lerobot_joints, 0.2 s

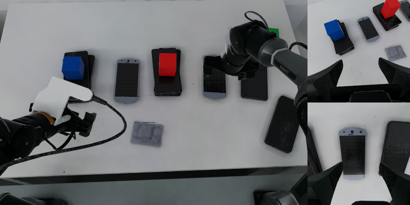R joints 15 110 -72 -6 52 24, 366 -211 47, 13 -2 -99, -12 -99 1, 93. L joints -22 57 -29 -7 29 6, 230 196 118, 52 -21 -83, -38 -93 0, 93. Camera -13 11 728, 40 -2 -92, -2 -100 1
{"right_j1.pos": 15.1, "right_j2.pos": 109.5, "right_j3.pos": -72.0, "right_j4.pos": -5.6, "right_j5.pos": 52.1, "right_j6.pos": 24.0, "right_grip.pos": 99, "left_j1.pos": -22.3, "left_j2.pos": 57.5, "left_j3.pos": -28.9, "left_j4.pos": -6.8, "left_j5.pos": 29.5, "left_j6.pos": 5.8, "left_grip.pos": 99}

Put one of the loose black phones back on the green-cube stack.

{"right_j1.pos": 11.3, "right_j2.pos": 103.0, "right_j3.pos": -63.4, "right_j4.pos": -6.3, "right_j5.pos": 49.9, "right_j6.pos": 25.4, "right_grip.pos": 100, "left_j1.pos": -22.3, "left_j2.pos": 57.5, "left_j3.pos": -28.9, "left_j4.pos": -6.8, "left_j5.pos": 29.5, "left_j6.pos": 5.8, "left_grip.pos": 100}
